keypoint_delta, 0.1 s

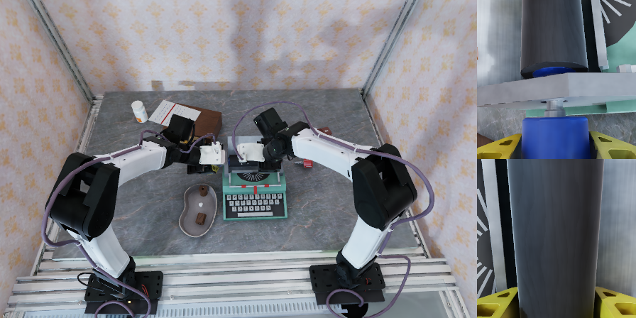R 87 766 511, -21 92 34, -4 -35 93, 40. L -65 765 506, 63 72 29, 0 38 -93, 34. Camera 866, 1 83 56, 100 -1 0

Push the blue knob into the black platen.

R500500500499495513501505487 L514501500500495514500505489
